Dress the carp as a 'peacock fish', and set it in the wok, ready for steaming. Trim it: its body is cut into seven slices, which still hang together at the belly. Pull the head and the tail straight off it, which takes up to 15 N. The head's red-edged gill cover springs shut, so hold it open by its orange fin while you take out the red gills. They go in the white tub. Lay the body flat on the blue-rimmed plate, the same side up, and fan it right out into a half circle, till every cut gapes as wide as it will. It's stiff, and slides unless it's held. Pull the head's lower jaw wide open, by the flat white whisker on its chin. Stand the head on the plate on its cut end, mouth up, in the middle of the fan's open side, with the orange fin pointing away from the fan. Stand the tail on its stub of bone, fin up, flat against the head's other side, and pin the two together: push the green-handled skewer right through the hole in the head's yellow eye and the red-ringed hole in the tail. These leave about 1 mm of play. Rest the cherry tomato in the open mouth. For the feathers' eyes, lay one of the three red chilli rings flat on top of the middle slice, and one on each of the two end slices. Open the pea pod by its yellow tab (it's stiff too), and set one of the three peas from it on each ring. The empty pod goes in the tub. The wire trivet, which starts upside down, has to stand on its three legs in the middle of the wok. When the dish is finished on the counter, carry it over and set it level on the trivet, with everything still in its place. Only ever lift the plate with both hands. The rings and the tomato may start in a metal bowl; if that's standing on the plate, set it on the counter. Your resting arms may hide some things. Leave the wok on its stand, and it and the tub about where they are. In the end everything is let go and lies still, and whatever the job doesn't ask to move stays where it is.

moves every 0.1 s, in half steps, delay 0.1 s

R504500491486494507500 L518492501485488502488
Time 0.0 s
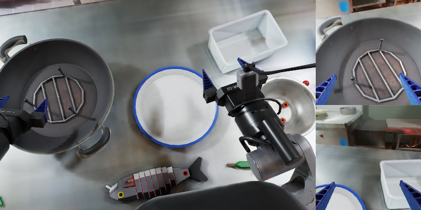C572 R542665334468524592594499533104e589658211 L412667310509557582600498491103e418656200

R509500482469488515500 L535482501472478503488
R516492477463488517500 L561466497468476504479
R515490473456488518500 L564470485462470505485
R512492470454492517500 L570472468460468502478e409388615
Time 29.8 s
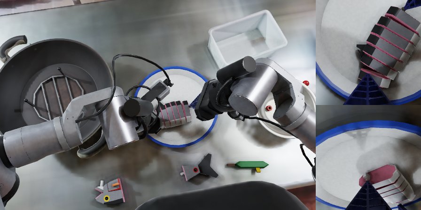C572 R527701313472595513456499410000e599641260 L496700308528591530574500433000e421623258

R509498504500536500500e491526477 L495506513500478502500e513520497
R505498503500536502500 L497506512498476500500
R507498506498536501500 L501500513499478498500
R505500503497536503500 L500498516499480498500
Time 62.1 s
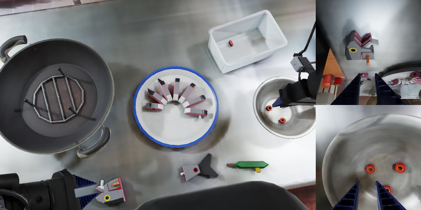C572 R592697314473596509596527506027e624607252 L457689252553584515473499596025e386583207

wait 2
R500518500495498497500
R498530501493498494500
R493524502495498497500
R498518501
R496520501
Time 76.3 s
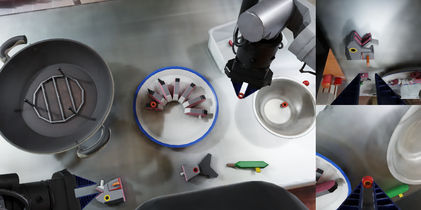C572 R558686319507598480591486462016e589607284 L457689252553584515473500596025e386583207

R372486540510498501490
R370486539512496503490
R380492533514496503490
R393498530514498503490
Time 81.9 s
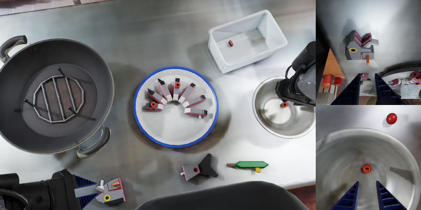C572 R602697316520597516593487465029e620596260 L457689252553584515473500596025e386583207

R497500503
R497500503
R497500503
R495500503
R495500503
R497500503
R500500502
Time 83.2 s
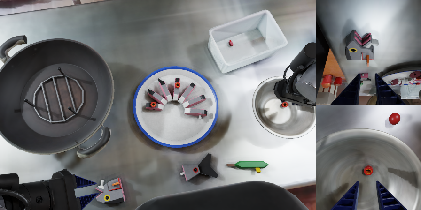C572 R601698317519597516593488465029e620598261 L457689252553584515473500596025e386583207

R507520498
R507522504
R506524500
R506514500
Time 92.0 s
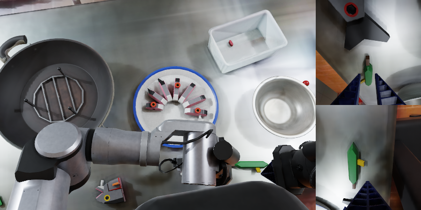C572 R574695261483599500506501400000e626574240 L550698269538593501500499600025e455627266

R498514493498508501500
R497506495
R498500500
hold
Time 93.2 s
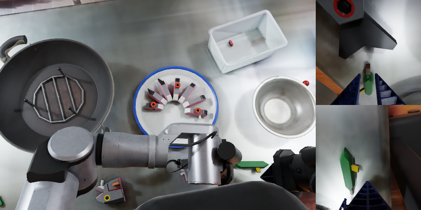C572 R574698259483599499501500400000e626576240 L553705269537593500500500600025e459630264

L504512501e505492503
L502512500
L504512501
L504510501
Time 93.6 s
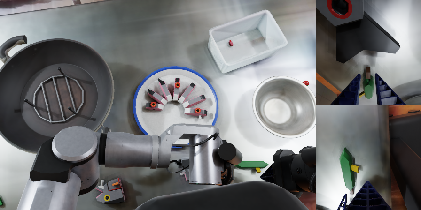C572 R574698259483599499501500400000e626576240 L554707269537593500499500600025e460630264

L502504500500500500474
L500502500500500500474
L500500500500500500487
L500500502500500500493
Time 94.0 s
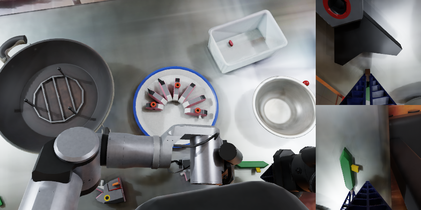C572 R574698259483599499501500400000e626576240 L554708269537593500499500600007e461630264

L500500502500500500493
L500500500500500500493
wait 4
R500522500
R500542500500502500500
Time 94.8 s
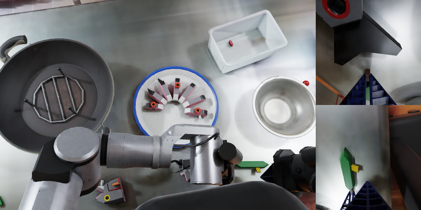C572 R574698260483598500501500400000e627577240 L554708269537593500500500600007e461630264

R501548496
R504544499498504500500
R504524507
R504504516
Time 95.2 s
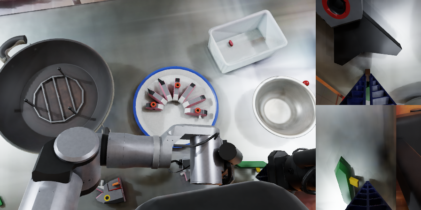C572 R574707260482598500499499400000e628585241 L554708269537593500500500600007e461630264

R501488521
R499482520
R502480523
R502482525
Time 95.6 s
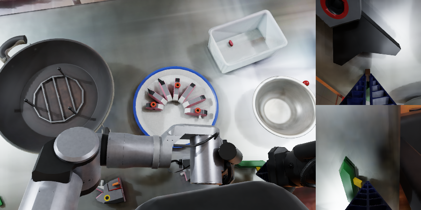C572 R574705262482598498498498400000e628585242 L554708269537593501500500600007e461630264

R503484528
R504484532
R503486536
R503490538
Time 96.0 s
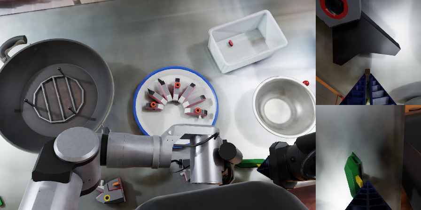C572 R574702266482598497499497400000e628584242 L554708269537593501499500600007e461630264

R504494540
R501498527
R501502527
R499504527
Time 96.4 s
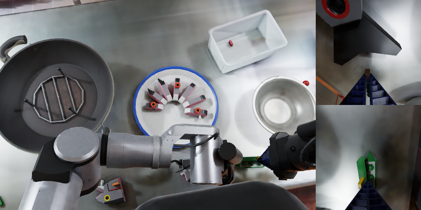C572 R575701272482598499499499400000e627584243 L554708269537593500500500600007e461630264

R501482519
R501458513
R502468507
R500488502
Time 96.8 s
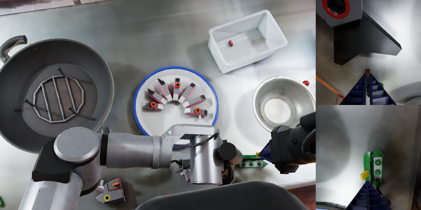C572 R575697275482598500498499400000e627583243 L554708269537593500500500600007e461630264

hold
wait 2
R499500496503482497514 L500500502500500500516
R493502494505464495506 L500500502500500500516
R485504494505452495505 L487468501500498500515
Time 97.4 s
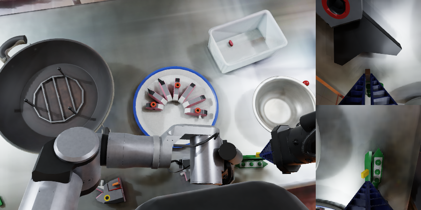C572 R575697275484599499508501400005e627583244 L554708269537593500500500600015e460630264

R483504494508448494500 L475436502
R481502493508446494505 L459430500501496496512
R480502491508444494500 L446444494501494494511
R481500493508444494506 L420470484501492494518
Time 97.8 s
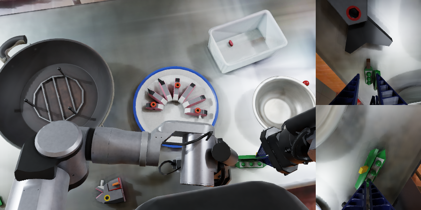C572 R572697273490599499544504411008e627588246 L548698269538592501497500600031e452626266

R480500489505444495500 L405484476501492494513
R480500489505444495506 L385500466499492496520
R480500489508444494500 L377506464499492496514
R480500489508444494500 L372508461499492496519e362516417
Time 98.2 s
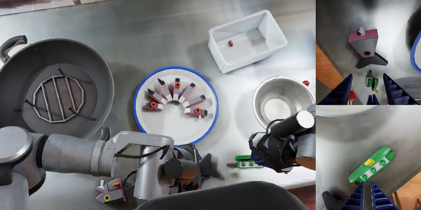C572 R569697272495600501577505436014e626593249 L527696265541591505490499600055e430625261

R481500487506444493500 L372502459500492494512e363506397
R482500489506444493500 L372496461500490494517
R482502489507444496500 L373492465501492496512
R485506492505452495500 L372488467501492496513
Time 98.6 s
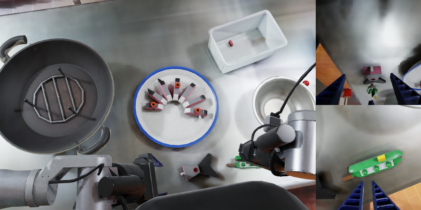C572 R566698270499600506597503478015e624600253 L497696257544589508484499599080e401619238

R489510493503458495500e492536506 L370486467499492496507e413406370
R492510498503468497500e496528501 L382488470499490496500e440404381
R497508497502478499500 L394490477501488496500
R499504498502490499500 L416502481501490496500
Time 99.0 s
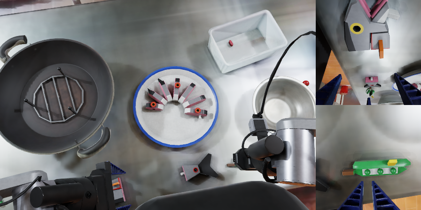C572 R565699269500600508600500500015e623604254 L475694251547588510479499598086e387604219

R497502495 L432516485500492498500
R497502495 L464532495500492498500
R499500498 L491542502500492498500
L506526501
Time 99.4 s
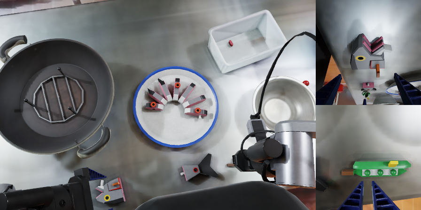C572 R565699269500600509600499503015e623605254 L464698249548587514474499597086e385595211

L500510500
hold
hold
hold
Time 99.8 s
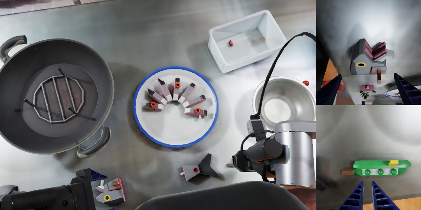C572 R564699269500600509600500503015e623606254 L465700249548587514473499596086e385598211

hold
R500512500
R500522500
R502526500
R502520500
R502518500
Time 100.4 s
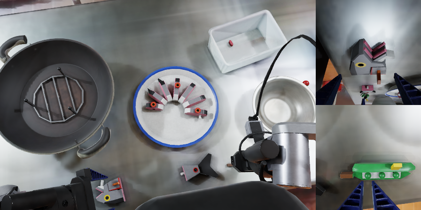C572 R565703269500600509600499502015e622608254 L465700249548587514473499596086e385598211

R500516500
R500516500
R500516500
R500514500
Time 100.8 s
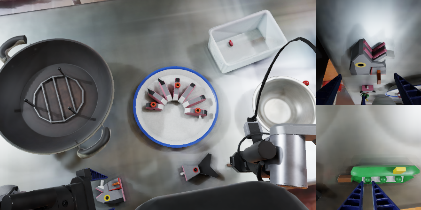C572 R564706269500600509600499502015e622610254 L465700249548587514473499596086e385598211

R500508500500500502495
R501502502500500502495
R503500503500500500493
R503500503500500498494
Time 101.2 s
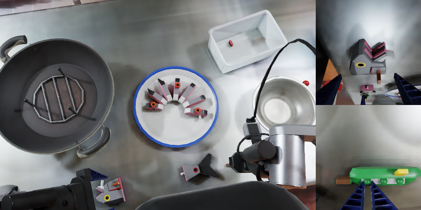C572 R564707269499600508600500503011e622610254 L465700249548587514473499596086e385598211

R503500503500500498495
R501500502500500500495
R501500502500500500495
R502500500500500500505
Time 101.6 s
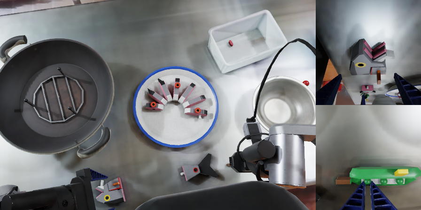C572 R564707269500600508600500503010e622610254 L465700249548587514473499596086e385598211

hold
hold
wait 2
R501470496
R501438494
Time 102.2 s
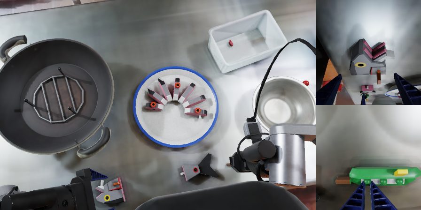C572 R565706269500600508600500502010e622609254 L465700249548587514473499596086e385598211

R486430507
R471438515500500500500
R448458532
R432476547500500502500
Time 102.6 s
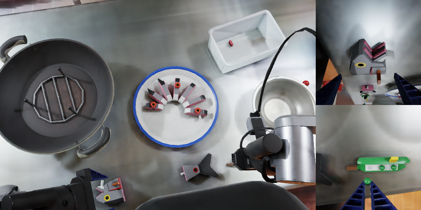C572 R562694270501600507600499502010e621605258 L465700249548587514473499596086e385598211

R412490560
R399496571498502500500
R390496575
R391494577498502500500
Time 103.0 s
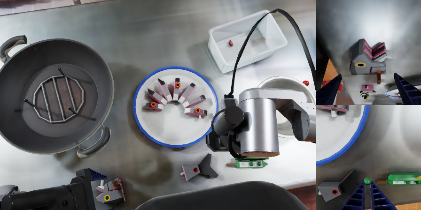C572 R543692282500600506600500501010e606615271 L465700249548586514473499596086e385598211

R391488577496502499500
R391482577
R391476577498502500500
R392472574e382466540
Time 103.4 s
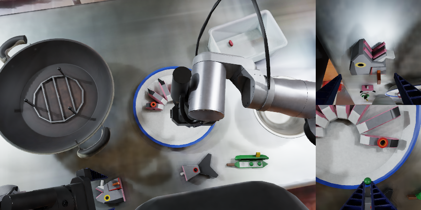C572 R521689298500600504600500501010e583618284 L465700249548587514473499596086e385598211

R405476566496502499500e389458529
R413480565
R432500549
R443516537498502501500
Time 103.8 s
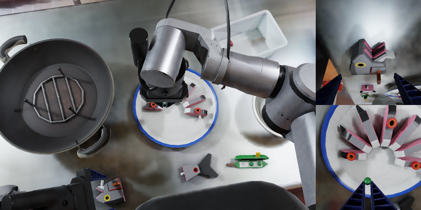C572 R502685311500600502600500500010e561613289 L465700249548586514473499596086e385598211

R472534522
R485540511
R496528501
R497512495
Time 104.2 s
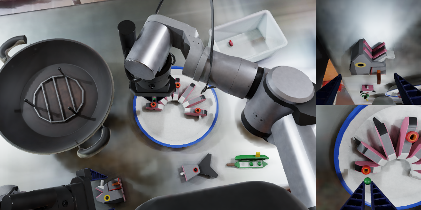C572 R496692315500600501600500499010e552614288 L465700249548586514473499596086e385598211

hold
hold
R497508497498500500500
R497518497
R497520497
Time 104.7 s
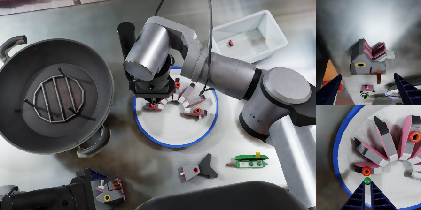C572 R496693315500600500600500499010e551615287 L465700249548586514473499596086e385598211

R499518498
R497514497
R499514498
R499516498
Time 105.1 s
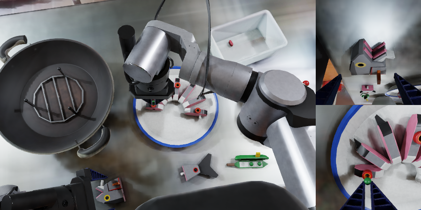C572 R496696315500600500600500499010e550616287 L465700249548586514473499596086e385598211

R499516496
R497510495500500498514
R499504498500500498511
R499500498500500500507
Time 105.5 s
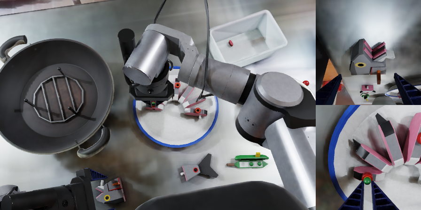C572 R496698315501600500600499499021e549617286 L465700249548586514473499596086e385598211

hold
hold
hold
hold
